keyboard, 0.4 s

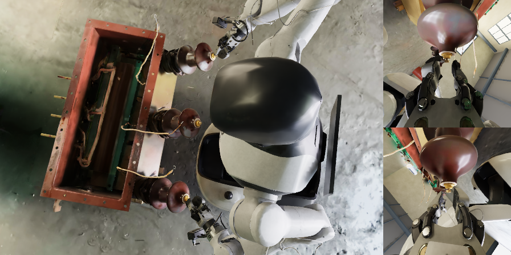R 115 1262 550, -64 59 -49, 66 75 4, 24. L 0 1263 -88, -57 41 71, -69 -71 -14, 23. Camera 2134, 0 99 17, 100 0 0

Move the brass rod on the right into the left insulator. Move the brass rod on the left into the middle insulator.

R> a6 f5 w1 x2 L> a7 f6 w1 x1
